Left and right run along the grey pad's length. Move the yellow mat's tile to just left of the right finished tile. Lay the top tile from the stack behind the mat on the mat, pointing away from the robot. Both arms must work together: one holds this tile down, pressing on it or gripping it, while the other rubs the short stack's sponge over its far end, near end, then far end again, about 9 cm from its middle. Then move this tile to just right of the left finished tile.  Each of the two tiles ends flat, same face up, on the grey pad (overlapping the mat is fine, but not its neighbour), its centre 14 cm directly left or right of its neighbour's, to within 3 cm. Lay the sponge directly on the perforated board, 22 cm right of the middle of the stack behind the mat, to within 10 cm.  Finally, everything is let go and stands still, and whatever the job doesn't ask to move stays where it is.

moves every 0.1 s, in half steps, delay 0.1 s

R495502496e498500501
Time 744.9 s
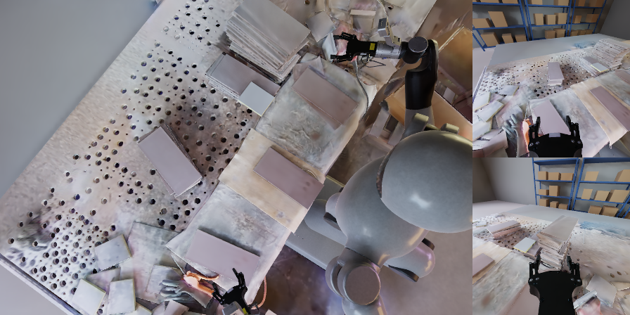C579 R586745399405524521521496598070e668767319 L488747202454560566582499558069e595711142

R481510489499496498500e497502502
R460522476497490495500e493502507
R441530463496484493500e490504509
R425536447496478493500e486504512
R411542429494474492500e482506512
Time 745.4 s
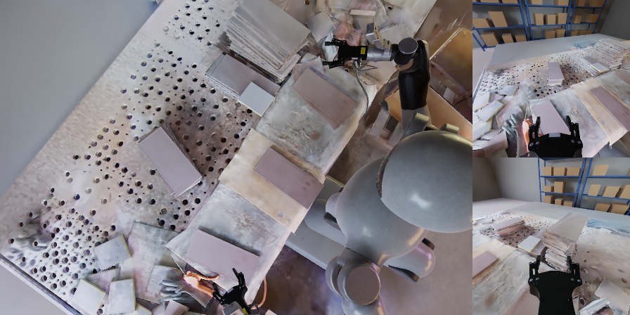C579 R577750394405528513513498599070e667767320 L488747202454560566582499558069e595711142

R403548413495470489500e478506515
R397550398497468488500e477506516
R398552381497464488500e477506516
R402552366498462487500e475506517
R412552355501460487500e473506518
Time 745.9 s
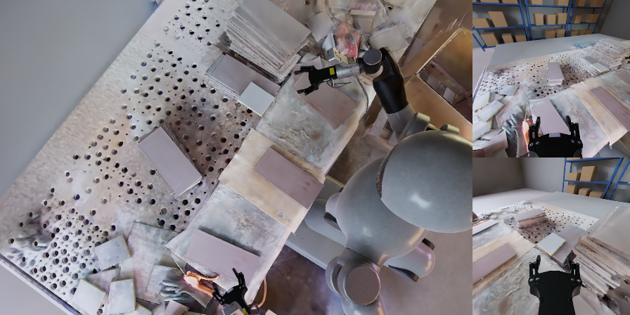C579 R553764369409539486486503599070e661769323 L488747202454560566582499558069e595711142

R421550343503458486500e471506517
R434550337505456487500e470504520
R449548332507456488500e472502519
R468548334508458487500e473502518
R483546338509458489500e472502516
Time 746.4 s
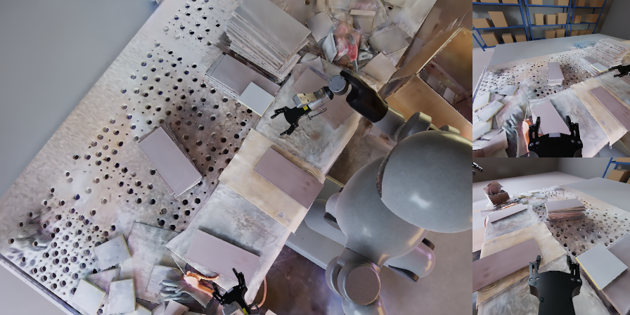C579 R537778329425551457452503588070e655770327 L488747202454560566582499558069e595711142

R497542345510458491500e473500518
R509540356510462491500e475500517
R518536370512464492500e478500515
R527534383510466493500e480500513
R531530399508470494500e483498511
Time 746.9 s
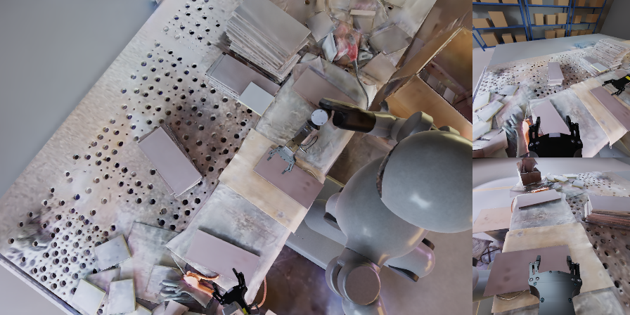C579 R538789293447561441426501567070e649770331 L488747202454560566582499558069e595711142

R531526417509476496500e486498512
R527520436508480497500e490498509
R522514454506484498500e492498506
R514508474502490499500e495500503
R507502488e498500501
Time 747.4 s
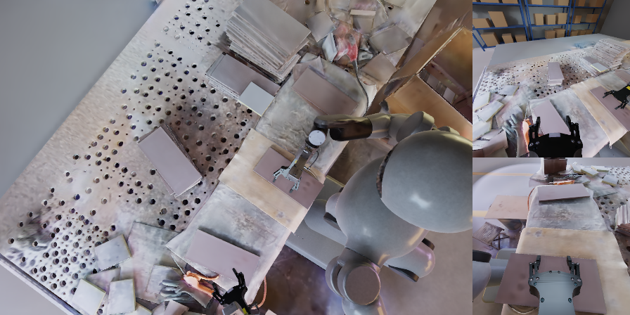C579 R544795276460567437415500553070e645770333 L488747202454560566582499558069e595711142

hold
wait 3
R494506492512504492500
R487510485523510484500
R487496480514504493500
R485494481516502494500e442490525
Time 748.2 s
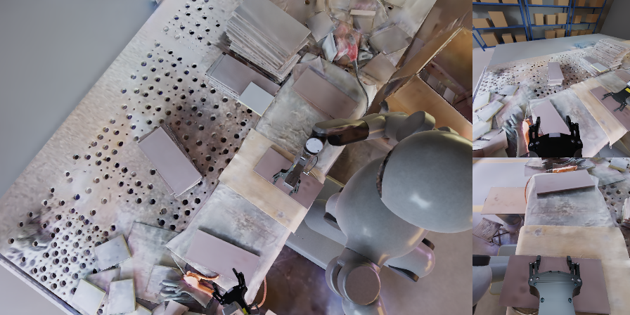C579 R544797274464575444417502556070e639770334 L488747202454560566582499558069e595711142

R484506484523508487500e420486528
R484502487519504492500
R485504488512500497500
R489518491512500492500
R488522486512500492500
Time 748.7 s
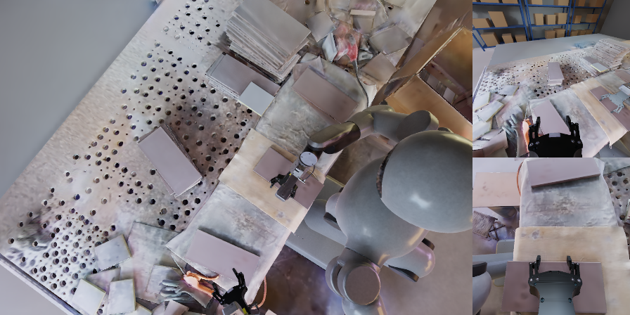C579 R541800271469585457419500559070e627768337 L488747202454560566582499558069e595711142

R494522484506500494500
R503524491504500495500
R511516509
R517506515502496499500
R513500515e504486531
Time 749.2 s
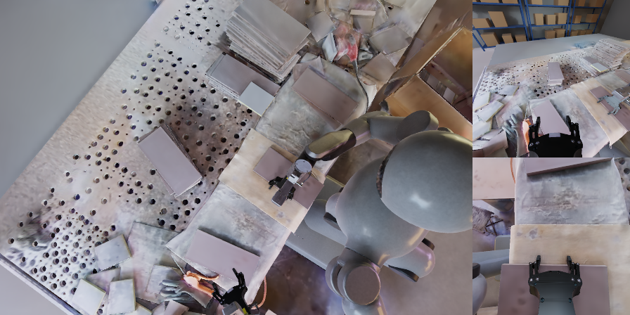C579 R542805271473588462419500558070e624770333 L488747202454560566582499558069e595711142

R514500517503494498500e492478542
R517500525508490497500
R518500527508488497500
R518498524506488498500
R520498525506488498500e492466549
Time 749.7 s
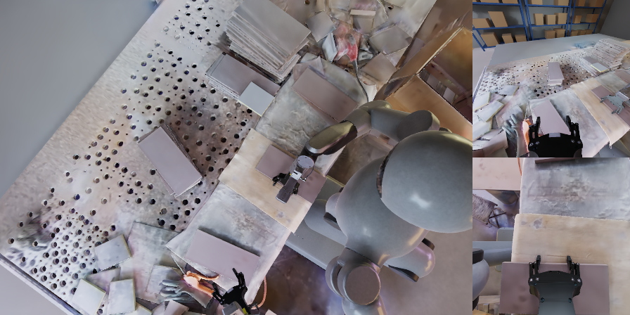C579 R546805275478590463414501552070e624765341 L488747202454560566582499558069e595711142

R520500525506486498500e490462553
R513500534509486499500
R515500529507488500500
R518498527506488498500
R512500518504492499500e492468534
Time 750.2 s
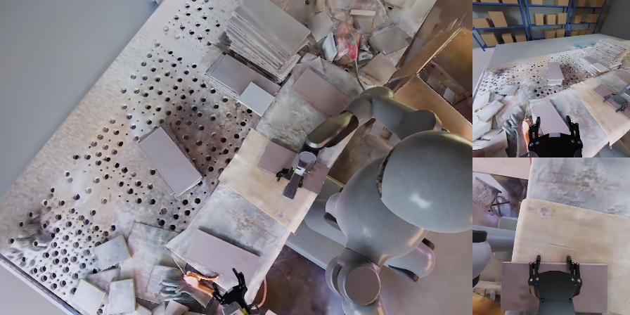C579 R551805281485592465409500541070e623758351 L488747202454560566582499558069e595711142

R508500519504492499500e491462537
R509498528506490501500
R513498530506488501500
R516500528504488499500
R516500528504488499500e500458536
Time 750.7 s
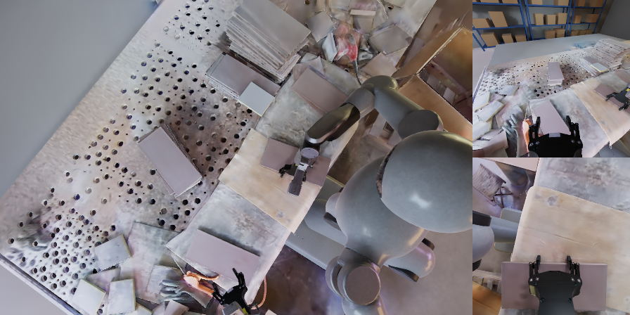C579 R555805286489593466405500532070e623751358 L488747202454560566582499558069e595711142

R511498524503490501500e496456534
R505498533504492502500
R506498530501492502500
R510500529500492500500
R508500530502494499500e510462525
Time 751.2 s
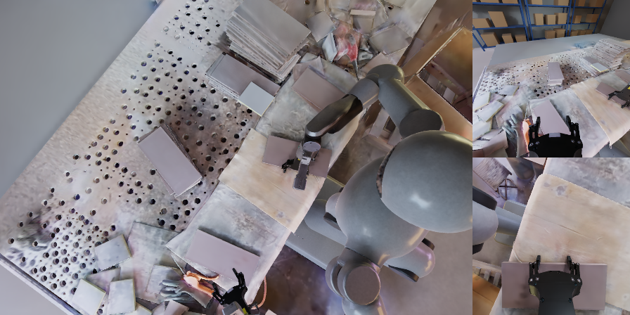C579 R558805292492594466403500523070e625744364 L488747202454560566582499558069e595711142

R508500533502494499500e506458527
R506500537504492502500
R503500537502500503500
R501500533501506502500
R500500532500510500500e516476513
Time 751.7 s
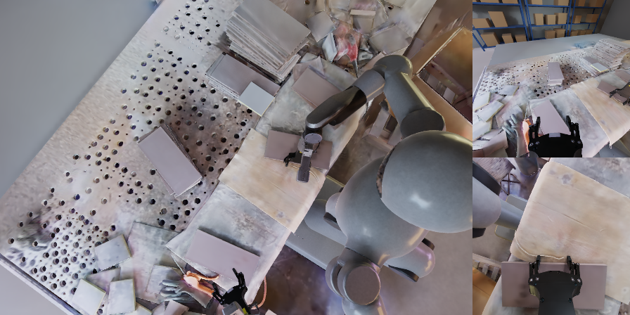C579 R561805299493594466402500519070e628737368 L488747202454560566582499558069e595711142

R498500530500510500500e513476513
R497502538503508501500
R497502536503508501500
R498500523501506502500
R497500521500508500500
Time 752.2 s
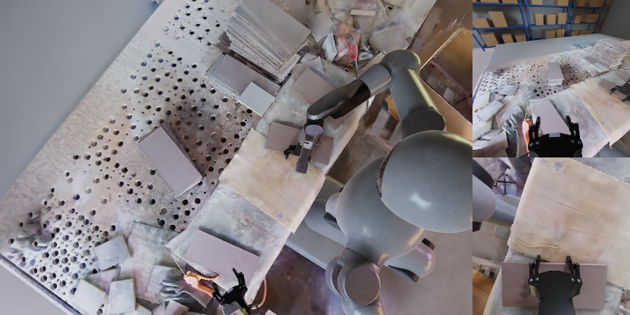C579 R561805306491594467403500526070e633733370 L488747202454560566582499558069e595711142

R501500526500512500500
R501502533500514500500
R501502533500514500500
R500502532501514502500
R500502532501514502500e518484505
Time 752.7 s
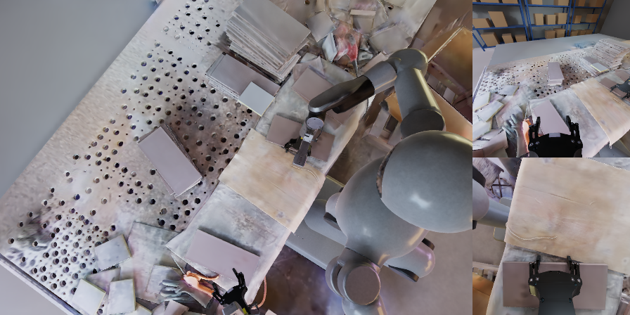C579 R561805312488594467406500535070e637732371 L488747202454560566582499558069e595711142

R504502531502512499500e519484504
R505502533502512499500
R503502534500514500500
R505504535500514500500
R505504535503514501500
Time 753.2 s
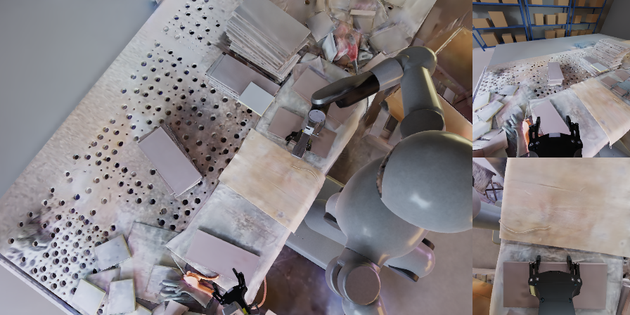C579 R561805319485594468411500545070e643729372 L488747202454560566582499558069e595711142

R504504531503512501500
R507502529502512499500
R508502530500512500500
R508502533500514500500
R509502535502514499500
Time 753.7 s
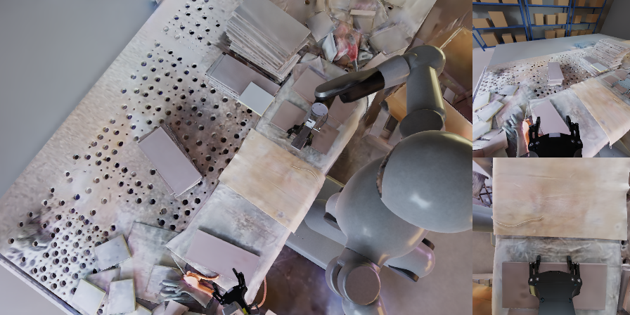C579 R563806325482594470415500553070e647727372 L488747202454560566582499558069e595711142

R511502534502514499500
R511502534502514499500
R510502525502510499500
R502492511
R496480498
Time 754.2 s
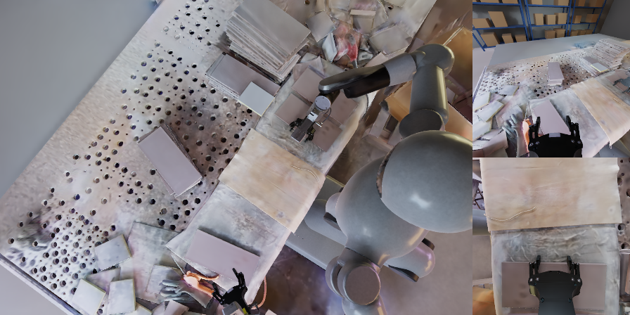C579 R565805332479594473421501562070e653724371 L488747202454560566582499558069e595711142

R494480494
R487478499494506509500
R484474501487514513500
R487476506486516514500
R488476503488514515493
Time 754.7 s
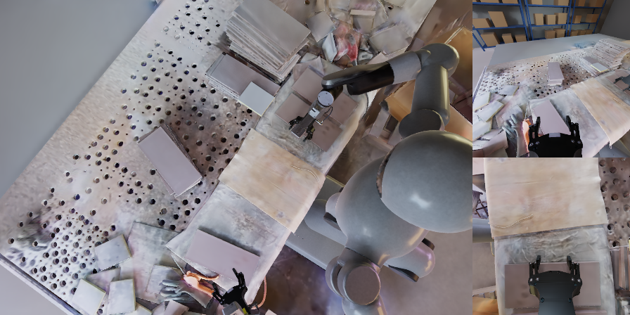C579 R562800332472591469426500567070e655722371 L488747202454560566582499558069e595711142

R487478506491514516493
R486476505491514516495
R492484506492510510500
R487488506501506509494
R480488509509508513494
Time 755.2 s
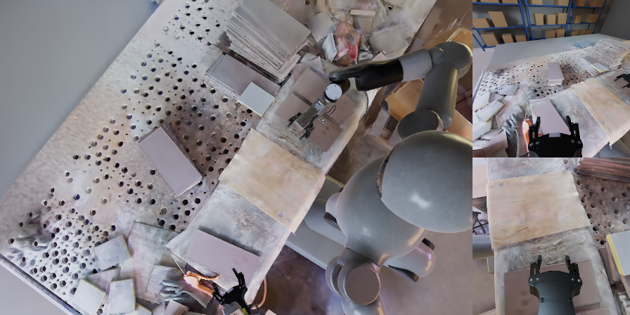C579 R558795333457584466434497575063e662718370 L488747202454560566582499558069e595711142

R475484505510508515500
R481488503508508512500
R477492506515506512495
R476494507522504512495
R472494502521502510500
